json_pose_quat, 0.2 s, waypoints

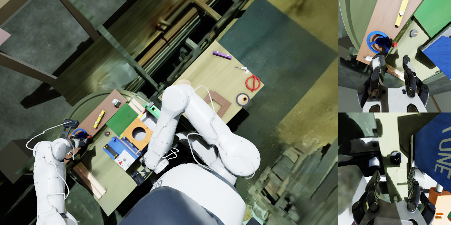R 184 73 117, 1 37 -93, 100 -9 -2, 77. L 550 219 167, 8 -12 -99, -79 -61 1, 44. Camera 231 -151 1132, 7 -8 -99, -73 -68 0
{"right": {"position": [0.184, 0.073, 0.117], "rotation": [0.135, -0.727, -0.660, -0.133], "gripper": 0.077}, "left": {"position": [0.550, 0.219, 0.167], "rotation": [0.035, 0.895, -0.440, 0.061], "gripper": 0.044}}

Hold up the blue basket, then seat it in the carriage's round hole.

{"right": {"gripper": 0.078}, "left": {"position": [0.551, 0.216, 0.144], "rotation": [0.033, 0.896, -0.437, 0.070], "gripper": 0.027}}
